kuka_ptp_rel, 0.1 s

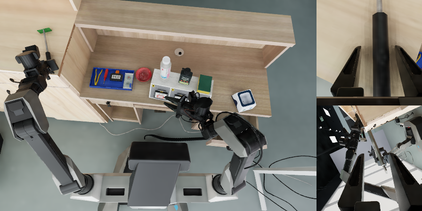R joints 29 110 -32 -69 30 98, 341 -58 263, 48 85 -20, -40 1 -92, 32. L joints 19 121 -91 -2 -2 -1, 532 503 272, 78 26 -57, 31 -95 0, 44. Camera 54 -10 1018, 33 -1 -94, 0 -100 1

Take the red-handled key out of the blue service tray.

R: PTP_REL {A1 0.25, A2 0.39, A3 -0.80, A4 0.16, A5 -0.07, A6 0.01}
R: GRIP(32.1)
L: GRIP(43.7)
